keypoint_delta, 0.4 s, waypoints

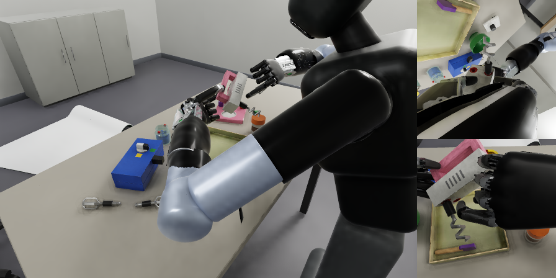R 117 291 654, -65 49 -58, 22 -61 -76, 26, tips 1 25 143, -8 69 132, -10 40 76, -28 43 76, -45 48 72. L 32 286 653, 70 -21 68, -32 76 56, 21, tips -21 23 139, -11 61 125, 0 49 79, 16 48 69, 34 54 70. Camera 496, 0 56 83, 100 0 0

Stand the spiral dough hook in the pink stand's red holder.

R477519474495499504500496497r500500500 L500499501506484487493516511i500500500
